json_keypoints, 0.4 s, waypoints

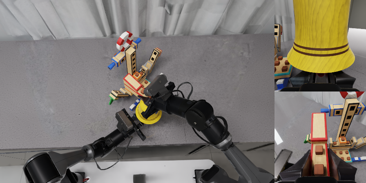R 278 -27 254, 55 64 -54, 74 -67 -4, 31. L 252 -46 106, 57 -82 -3, -82 -57 3, 12. Camera -6 -8 888, 42 1 -91, -2 -100 -2
{"right": {"points": [212.4, -102.9, 319.6, 259.0, -9.4, 255.2, 297.0, -43.7, 253.3]}, "left": {"points": [184.4, 52.4, 109.4, 239.1, -55.6, 106.5, 265.6, -37.3, 105.4]}}

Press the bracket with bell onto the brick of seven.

{"right": {"points": [213.3, -102.4, 318.4, 270.5, -20.0, 251.8, 285.3, -33.4, 251.0]}, "left": {"points": [184.0, 51.8, 110.1, 230.1, -62.0, 108.7, 273.0, -32.7, 106.7]}}
